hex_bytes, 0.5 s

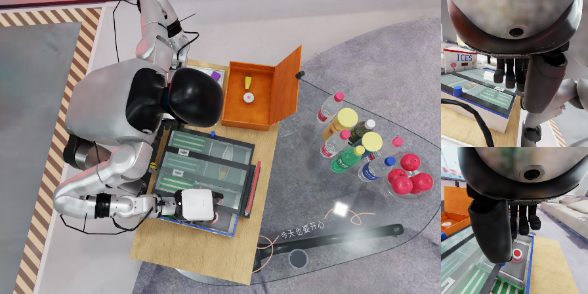R -45 1159 145, 6 99 11, 99 -7 15, 52, tips 8 75 203, -10 182 199, -14 78 131, -32 79 122, -52 87 115. L -187 1170 388, -62 76 -20, 6 30 95, 29, tips -57 -95 195, -71 -170 185, -50 -79 119, -66 -79 108, -83 -83 96. Camera 1457, 0 96 27, 100 0 0

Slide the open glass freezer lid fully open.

8896C389481459B439ADA7F486A82A801789807800800800800800800800800800800800800800800800B79800800800800800800800800800800800800800800800
